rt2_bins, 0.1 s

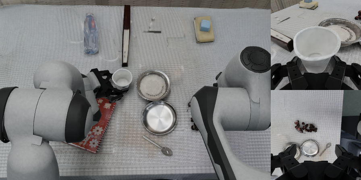R 335 -242 322, 2 2 -100, -100 1 -2, 85. L 521 65 28, 42 -73 -53, -87 -49 0, 63. Camera 19 5 1285, 35 0 -94, 1 -100 0

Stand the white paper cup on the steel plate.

0 128 128 128 128 128 128 0 128 128 131 128 128 128 66
